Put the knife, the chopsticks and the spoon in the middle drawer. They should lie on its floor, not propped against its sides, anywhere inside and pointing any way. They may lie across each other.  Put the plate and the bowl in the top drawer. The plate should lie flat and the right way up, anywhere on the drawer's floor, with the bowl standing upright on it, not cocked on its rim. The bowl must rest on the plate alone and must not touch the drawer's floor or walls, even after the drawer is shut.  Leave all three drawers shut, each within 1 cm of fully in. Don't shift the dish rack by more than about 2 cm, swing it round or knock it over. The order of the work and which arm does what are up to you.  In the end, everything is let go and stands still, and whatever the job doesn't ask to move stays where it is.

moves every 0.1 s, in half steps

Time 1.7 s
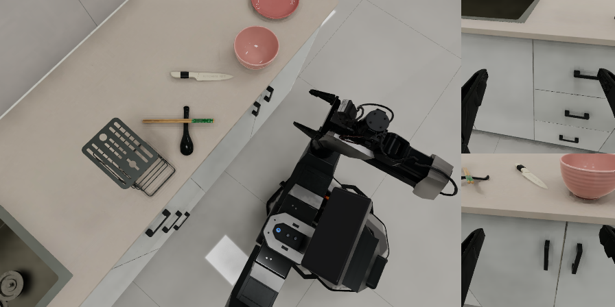C577 R550684327412502547547500588105 L470683177411501546546501589106

R501500511490508498460 L497506508503504489460
R499504521481514494460 L494512514506506477460
R500502536470524489460 L489520523507508461468
R500500545461530489460 L487524531509510453487
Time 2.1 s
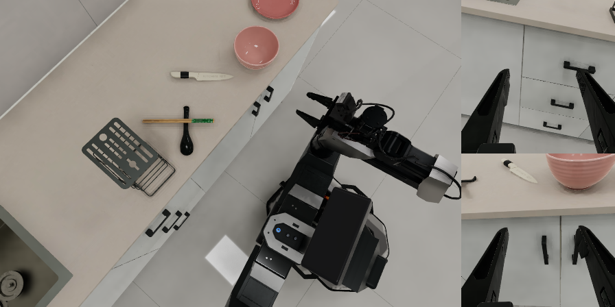C577 R550684331416509554554510583061 L469685179413512549548490587065

R500500552456536489461 L485528537510508445500
R498504557454538490477 L485530541508506442500
R499504564453542492492 L482532540507500443500
R496504563453540495500 L481532541507496443500
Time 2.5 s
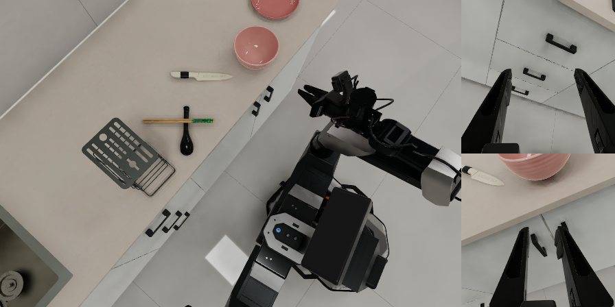C577 R550683341432530567573531560022 L466691187425539554541464584061

R494504568453542497500 L480536548504492442500
R494506572457544499500 L480538553502490443500
R492508576459544503500 L477546561499484445500
R491510579458544506500 L473548561498476447500
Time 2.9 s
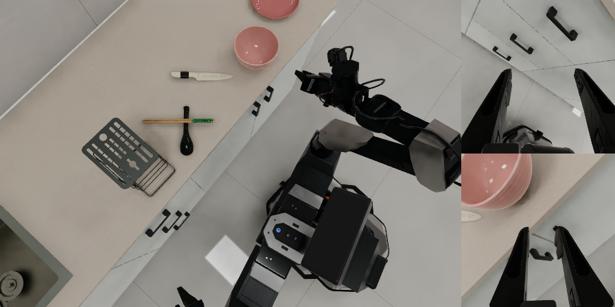C577 R549682357454550573585550519022 L462699198443567549510447584061

R492512585460544509500 L472558573497474450500
R492514590463544510500 L467562575497468454500
R492520594464544514500 L464574583494462462500
R492522598466546517500 L462580589494456467500
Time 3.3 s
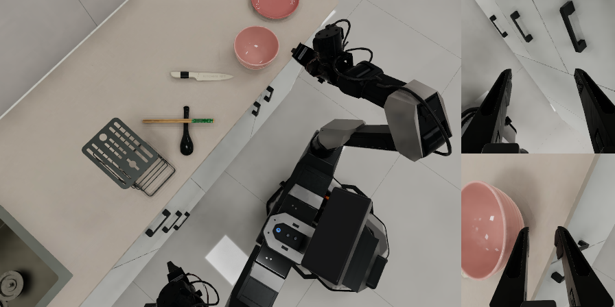C577 R547683374470563572577560479022 L455711213455582535471449581061

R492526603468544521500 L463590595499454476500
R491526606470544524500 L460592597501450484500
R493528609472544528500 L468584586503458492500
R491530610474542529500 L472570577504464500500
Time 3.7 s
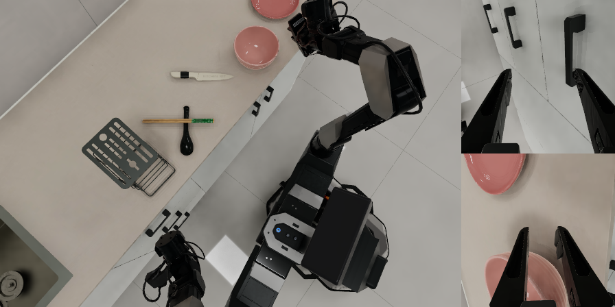C577 R545686394477570567551568447022 L447727230454586522440452564061

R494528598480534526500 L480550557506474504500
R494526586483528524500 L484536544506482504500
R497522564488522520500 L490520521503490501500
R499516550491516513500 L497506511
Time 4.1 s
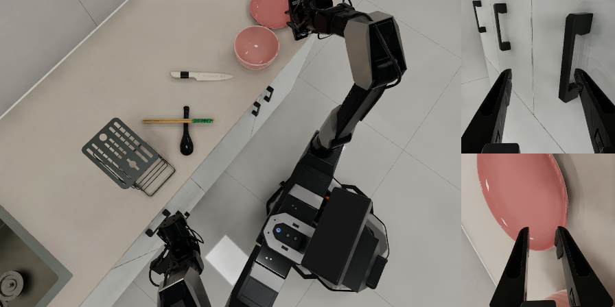C577 R544689409477573565528569433022 L445733236451585519434449555061

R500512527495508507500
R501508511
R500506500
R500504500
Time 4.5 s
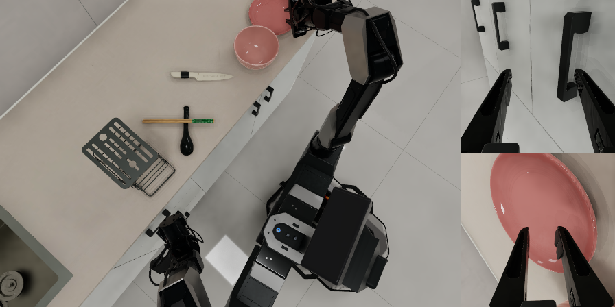C577 R544690412477573564525568431022 L445733237450585519434449555061

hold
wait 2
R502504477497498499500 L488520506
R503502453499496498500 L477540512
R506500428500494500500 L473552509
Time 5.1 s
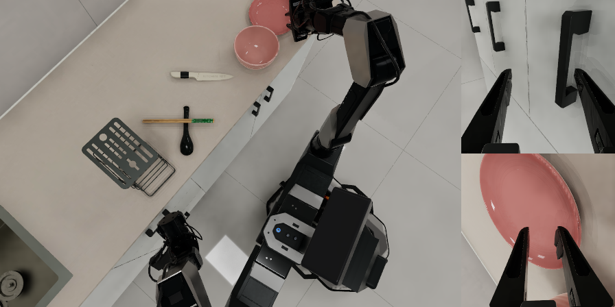C577 R545691407477574563526567430022 L443737239449584520435448555061

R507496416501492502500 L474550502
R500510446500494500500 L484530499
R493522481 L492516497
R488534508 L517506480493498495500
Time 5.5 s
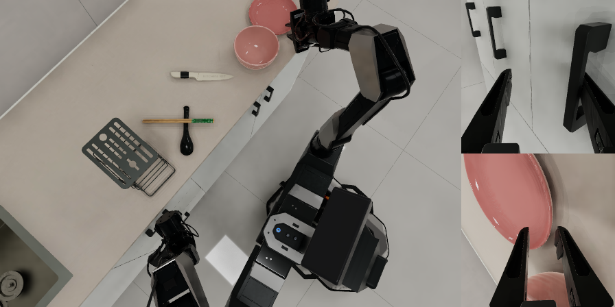C577 R545691399474573563527568432022 L440742239450584519434448555061

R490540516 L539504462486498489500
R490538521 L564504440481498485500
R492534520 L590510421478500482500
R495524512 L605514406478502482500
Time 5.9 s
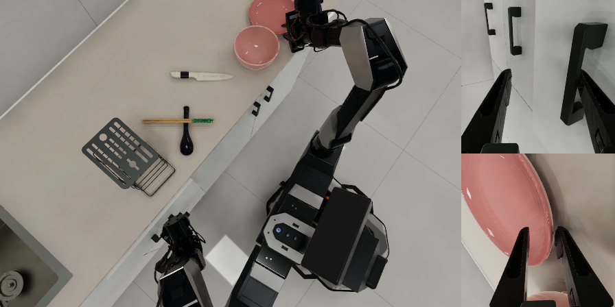C577 R543698403474573563528568432022 L449739232453587513430454554062

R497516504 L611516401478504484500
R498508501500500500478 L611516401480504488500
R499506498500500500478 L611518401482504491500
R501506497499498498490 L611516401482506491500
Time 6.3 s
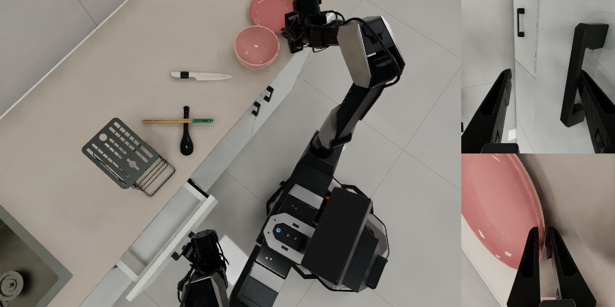C577 R543699404474574562528568432005 L467739218454588508428457554062

R499502498500498500495 L613516400483508489500
R500474500500500500495 L604516404483508489500
R499448498500500500495 L598514410482508491500
R498418501 L576510425483508493500
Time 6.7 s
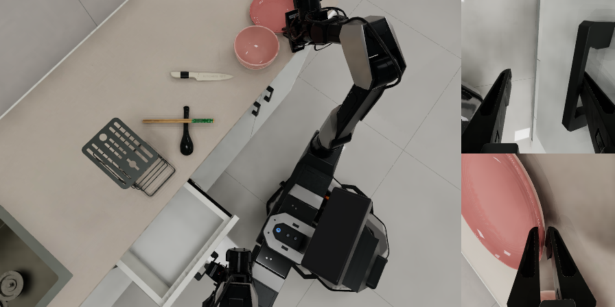C577 R543696402475576560529565429005 L485741204457590504426462556062

R497398508507500501495 L555506441486508494500
R497408508508500503495 L525502469492504497500
R496426506506500504495 L503500489496504500500
R499460503
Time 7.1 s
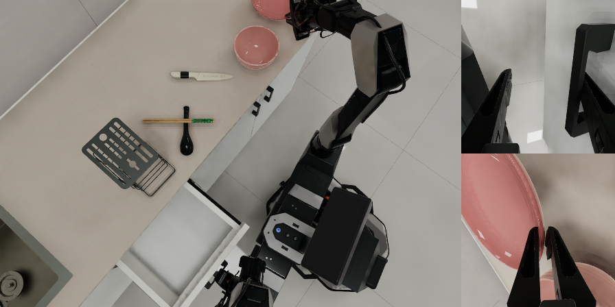C577 R543682403475575561528566431005 L490741198459591501428466560061

R497478504
R498492501
R498492501
R501492502
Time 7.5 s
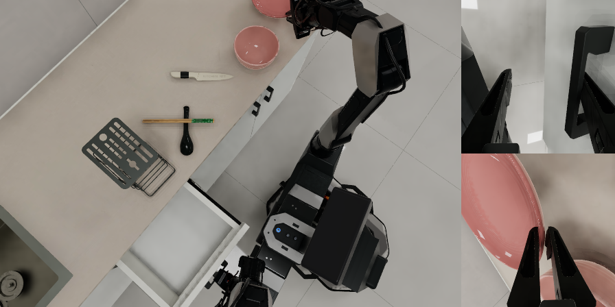C577 R543681403474575561528567431005 L490741198459591501427467560061

R501492502
R498494501
R498496501
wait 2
R492482475500492496495
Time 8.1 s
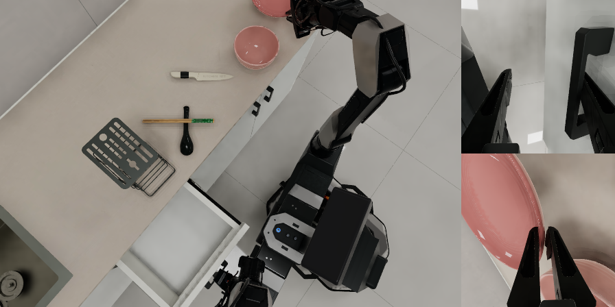C577 R542680403474575561529567431005 L490741198459591501427467560061

R484468450499486494495
R473450413500476491495
R470442392499470489495
R470444371499462489495
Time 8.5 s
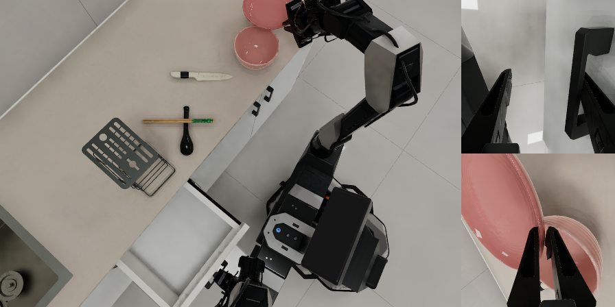C577 R538672385469578555545563436005 L490741198459591501427467560061

R471448364499456489495
R476464355497450490495
R477474354498444492495
R477490359496440493495
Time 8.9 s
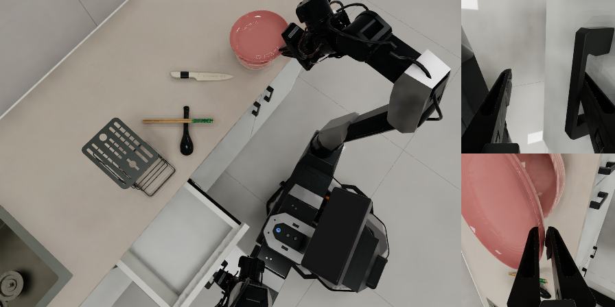C577 R533666361460581543566558452005 L490741198459591500427467560061

R475500367495438494495
R471516378493438495495
R470526383493436495495
R462534387491436496495
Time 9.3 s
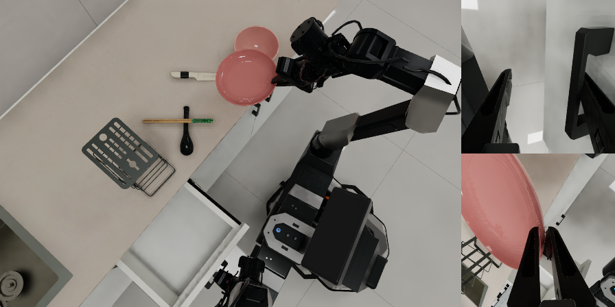C577 R527667337448583520581555482005 L490741198459591500427467560061

R456536388491438496495
R448542385491438496495
R444546381489436497495
R441552375488440495495
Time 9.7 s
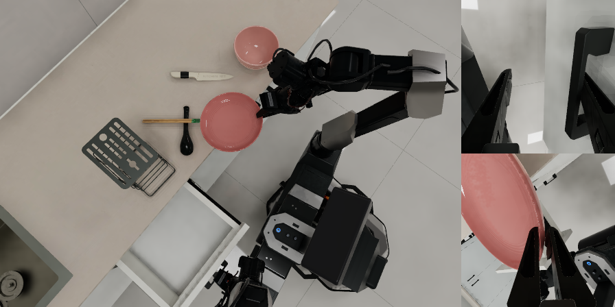C577 R517672315444582492581557515005 L490741198459591500427467560061

R440556373490444494495
R440558369492448493495
R440558369493454490495
R440558369495460491495
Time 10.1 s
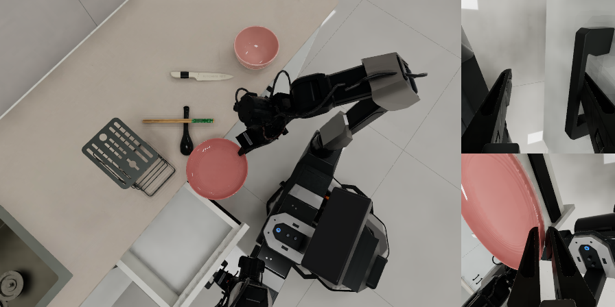C577 R503681287453582467571557540005 L490741198459591500427467560061

R438558370496466493495
R436558371496472493495
R436558371498478492495
R433562373502484495495
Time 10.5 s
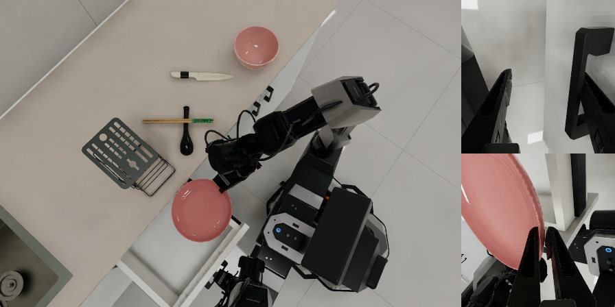C577 R490690263461582457565557550005 L490741198459591500427467560061

R431564374504488495495
R428566377507496496495
R426568381510502497495
R426576390511508499495
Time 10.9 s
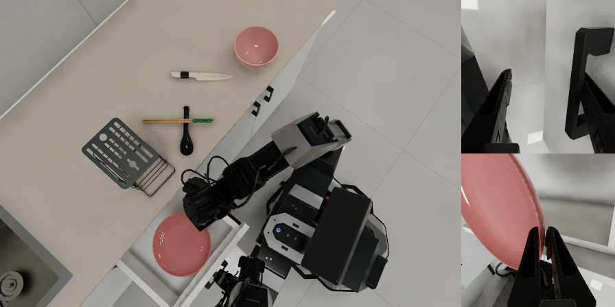C577 R477698243462583460564555553005 L490741198459591500427467560061

R421582399511514503495
R448604432510512502495
R474624462506508499495
R495630491506504495495
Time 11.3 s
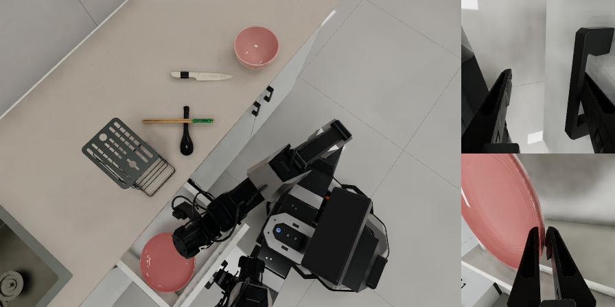C577 R465716227456583466567556549005 L490741198459591500427467560061

R504626503504500495495
R507614505
R506604508
R506582508
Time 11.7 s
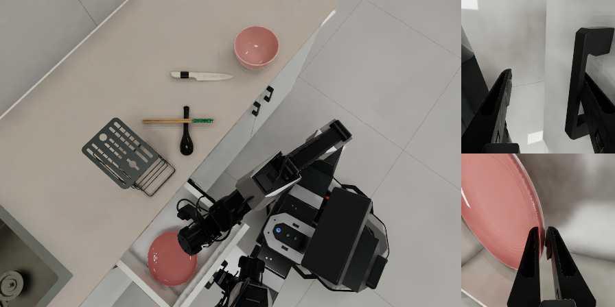C577 R465733227456583467567555549005 L490741198459591500427467560061

R506562508
R505552506
R503548505
R504536507
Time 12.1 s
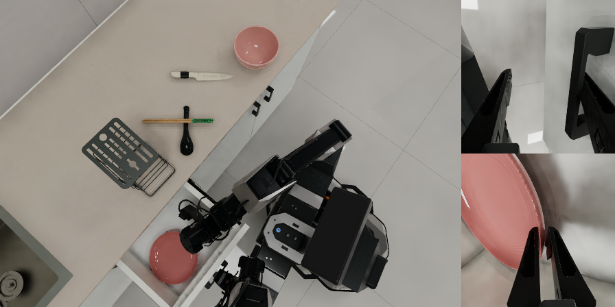C577 R464741227455583466567556549005 L490741198459591500427467560061

R509526509
R509522509504500495495
R510522511504500495496
R511520508504500495496
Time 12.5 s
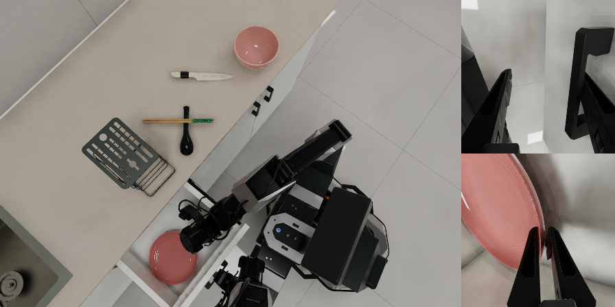C577 R464742227455582466566557549005 L490741198459591500427467560061

R511520508504500494496
R511518508504500494496
R508516507504500495496
R508514507
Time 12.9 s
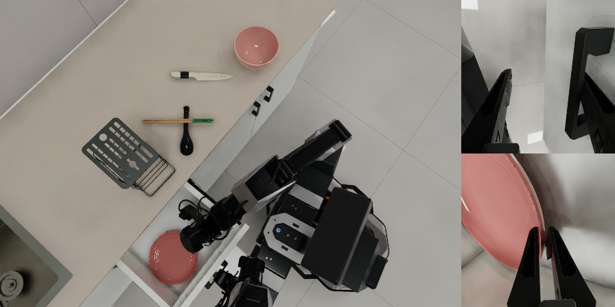C577 R464742227455583466567556549005 L490741198459591500427467560061

R507512505
R507510505
R505506504
R504504503
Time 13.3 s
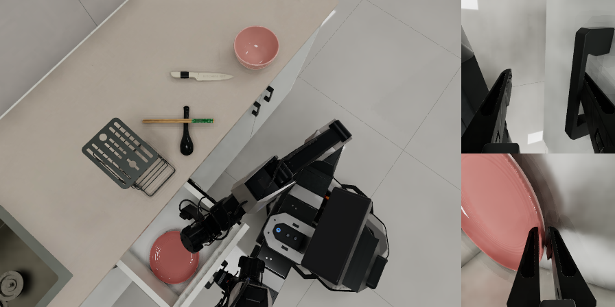C577 R465743227456583467567555549005 L490741198459591500427467560061

R504504503
R503504501
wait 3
R504500503503500496519
R506498504505500493519
R497486499504502494514
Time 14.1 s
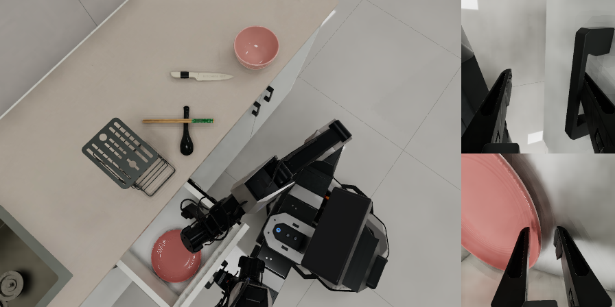C577 R467745229460587470570550551021 L490741198459591500427467560061

R497482499504502494500
R497456499504500495500
R497430499503500496500
R487384491495500507500
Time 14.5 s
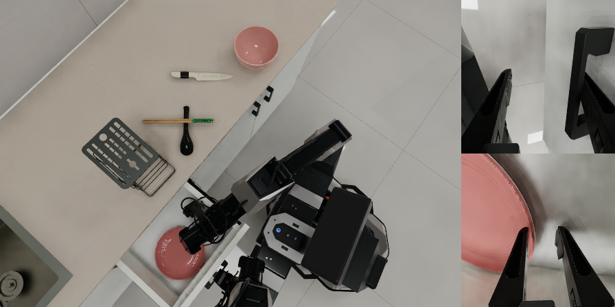C577 R472744232471593478575536555023 L490741198459591500427467560061

R476344483487502518500
R485330510486504516508
R499336541487506509508
R514366580492508502505
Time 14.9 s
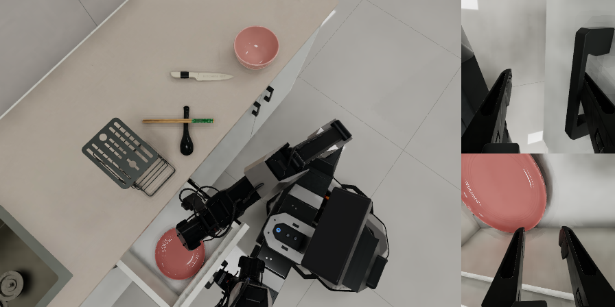C577 R475720239471593477576537553030 L490741198459591500427467560061

R521390604499510498500
R527404614502512499500
R526406613502510504500
R527408614502510508500
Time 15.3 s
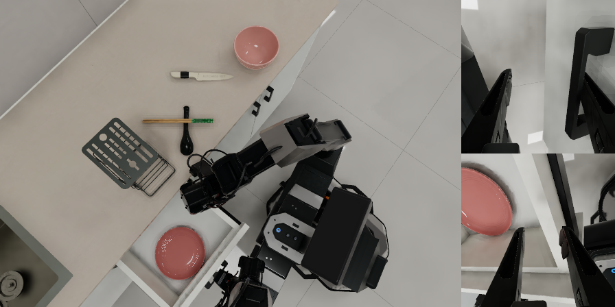C577 R483707262478596484582527551030 L490741198459591500427467560061

R528410616503510510500
R529414618506512512500
R528416621510512515500
R530420620512512519500
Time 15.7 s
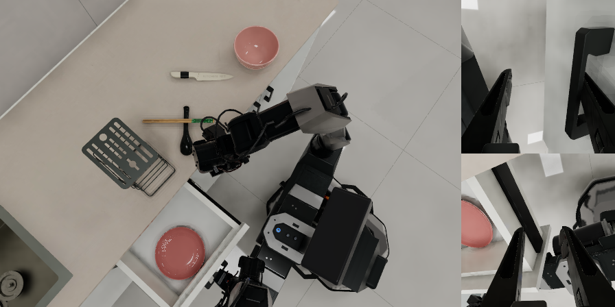C577 R491698284478597493584522549030 L490741198459591500427467560061

R531424623513512520500
R537430625515514521500
R539434626518516522500
R543438624521516523500
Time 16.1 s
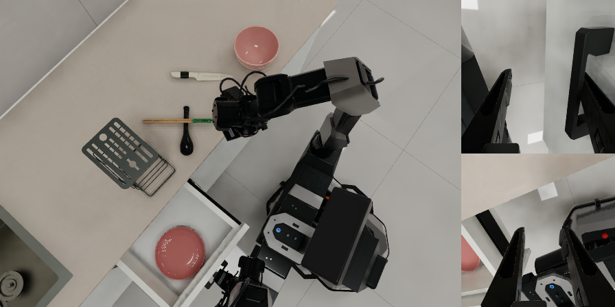C577 R502688312473596510587520545030 L490741198459591500427467560061

R544440626523518522500
R547444627525522523500
R547448628530526523500
R552452628531528522500
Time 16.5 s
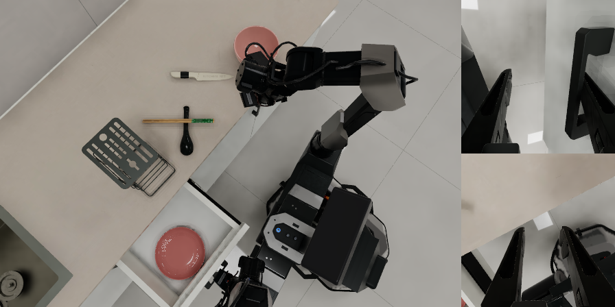C577 R514682336471591531591516537030 L490741198459591500427467560061

R553454630534532523500
R556458628535536520500
R560460627537538519500
R555466611531536518500
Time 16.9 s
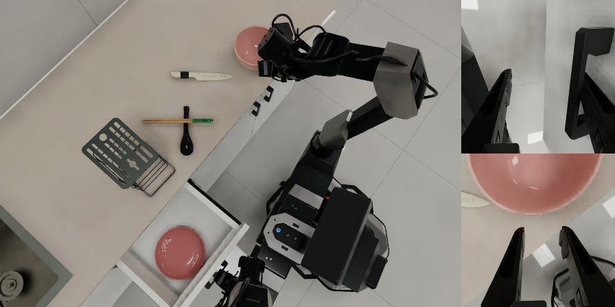C577 R527678360477580556597514520030 L490741198459591500427467560061

R549470596529532517500
R535472574523526515500
R526472556521520514500
R508472534515510512500
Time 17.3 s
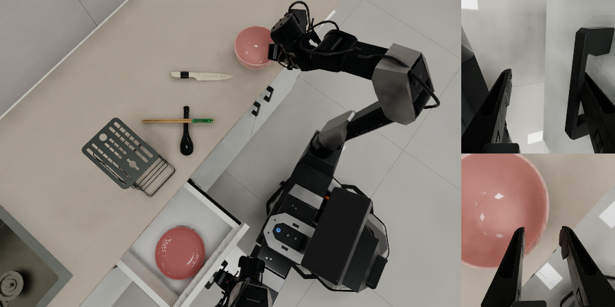C577 R535678373484573567599515507030 L490741198459591500427467560061

R497474517510504511500
R491474509508502512500
R489472510508500512500
R489472510508500512500
R491472509508502512500
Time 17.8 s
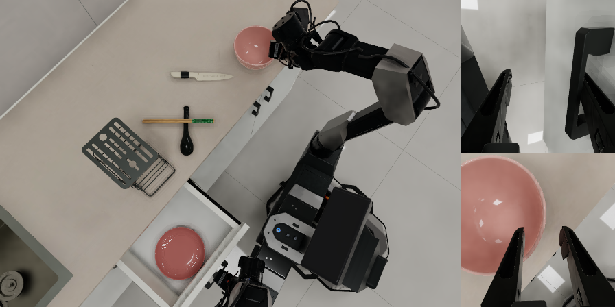C577 R535677374484571568598516506030 L490741198459591500427467560061

R492478506506500508500
R495486503505500504500
R496492502
R498496501
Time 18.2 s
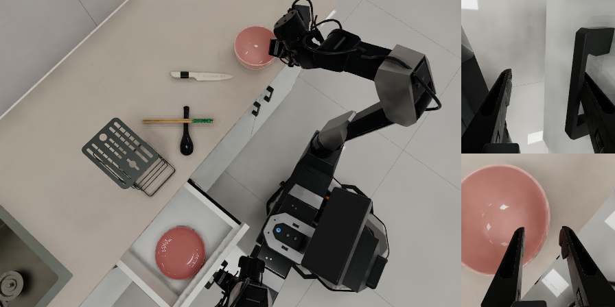C577 R535675374482570569598519506030 L490741198459591500427467560061

hold
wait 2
R499520512
R498540523
R501558524
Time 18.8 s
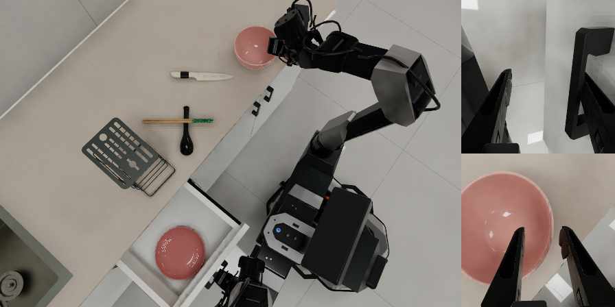C577 R534677377481567571598521506030 L490741198459591500427467560061

R500562522
R500554518
R501548515
R502534508
